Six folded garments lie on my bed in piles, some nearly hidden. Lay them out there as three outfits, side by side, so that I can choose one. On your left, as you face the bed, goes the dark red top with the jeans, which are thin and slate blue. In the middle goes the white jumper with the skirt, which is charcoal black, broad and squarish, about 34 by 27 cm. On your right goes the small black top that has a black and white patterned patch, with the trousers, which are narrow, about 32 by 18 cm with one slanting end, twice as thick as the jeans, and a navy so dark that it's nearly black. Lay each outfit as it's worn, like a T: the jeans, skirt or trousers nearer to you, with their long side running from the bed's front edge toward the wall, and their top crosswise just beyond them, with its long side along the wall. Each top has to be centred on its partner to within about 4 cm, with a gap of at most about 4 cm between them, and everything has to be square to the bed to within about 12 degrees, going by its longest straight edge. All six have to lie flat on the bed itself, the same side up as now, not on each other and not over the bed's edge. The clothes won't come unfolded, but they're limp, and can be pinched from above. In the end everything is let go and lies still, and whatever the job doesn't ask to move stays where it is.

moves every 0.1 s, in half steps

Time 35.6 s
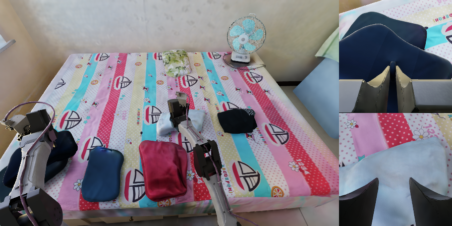C547 R523691436527539588596496472051 L354658353415546526530500596009

R579350429510500505508 L678500510498558500492
R597384424506498502505 L676500507498556500492
R622408414502498502507 L674500505498556500492
R636416407500498500500 L674500505498554500492
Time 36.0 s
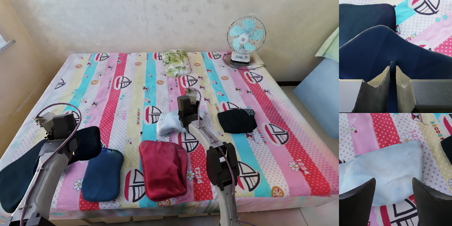C547 R535676423524540589597499474060 L383656357428546552558500582009

R639410401502496500506 L672504501496554500492
R633404398504492500500 L672508499496554500492
R629406396504490500506 L668512499496554500492
R625414394502490498505 L668512499496552500492
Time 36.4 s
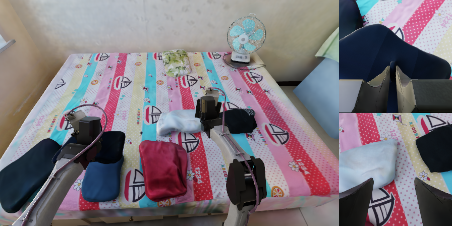C547 R556663408522540589597500476067 L413655360446546571580499560009

R621426390500488498507 L669512497496552502492
R620432388498488498500 L669510497496554502492
R618434387498486498506 L668510501496554502492
R614432387500486498500 L670508509498554502492
